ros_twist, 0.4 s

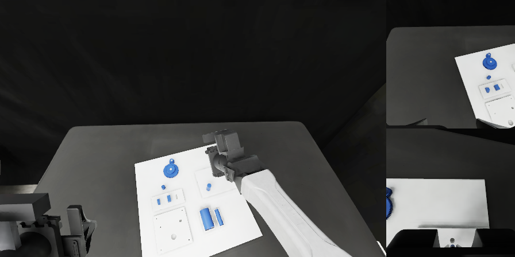R 535 -114 67, 59 15 -79, 25 -97 0, 9. L 341 243 228, 76 -2 -65, -3 -100 0, 74. Camera 269 -7 642, 63 -4 -77, -6 -100 1

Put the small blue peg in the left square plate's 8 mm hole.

right_twist: {linear: {x: -0.086, y: 0.069, z: 0.073}, angular: {x: -0.06, y: 0.08, z: 0.22}}
right_gripper: {position: 0.000}
left_twist: {linear: {x: 0.000, y: 0.000, z: 0.000}, angular: {x: 0.00, y: 0.00, z: 0.00}}
left_gripper: {position: 0.074}
